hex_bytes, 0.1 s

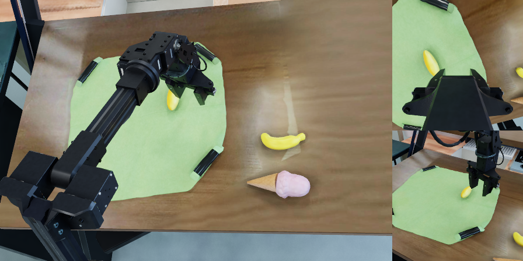R -148 666 389, 1 100 1, 90 0 -43, 39. Camera 730, -19 89 42, 98 21 0

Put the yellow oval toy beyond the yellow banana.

80F7C07F87FD7FB78245D
